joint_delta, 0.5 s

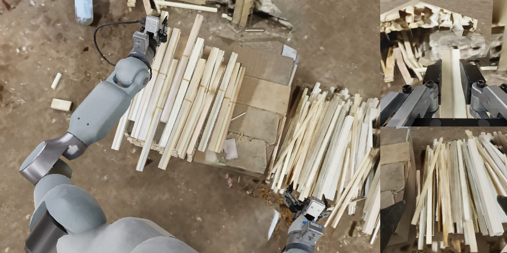R joints -90 66 22 116 22 -26 9, 431 -214 241, 83 12 -55, 15 -99 0, 101. L joints 56 -52 -24 -82 -43 15 -18, 658 497 326, 90 27 -35, 29 -96 0, 19. Camera 125 41 1330, 24 16 -96, 55 -84 0

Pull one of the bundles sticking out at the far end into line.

L600505468414493481472481
